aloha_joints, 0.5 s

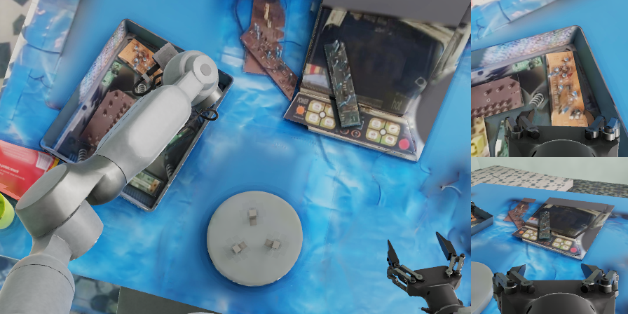R joints 52 -44 -136 118 38 1 -1, 297 -320 207, 78 24 -58, 28 -96 -2, 89. L joints 19 -83 24 -37 -100 3 -64, 601 196 33, 28 35 -90, 77 -64 -1, 83. Camera 115 -20 1451, 23 3 -97, 11 -99 0
[0.326, -1.448, 0.427, -0.639, -1.738, 0.053, -1.108, 0.93, 0.905, -0.776, -2.373, 2.059, 0.670, 0.024, -0.020, 1.00]

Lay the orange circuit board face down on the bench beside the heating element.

[0.321, -1.446, 0.426, -0.643, -1.738, 0.048, -1.104, 0.94, 0.905, -0.776, -2.373, 2.059, 0.670, 0.024, -0.020, 1.00]
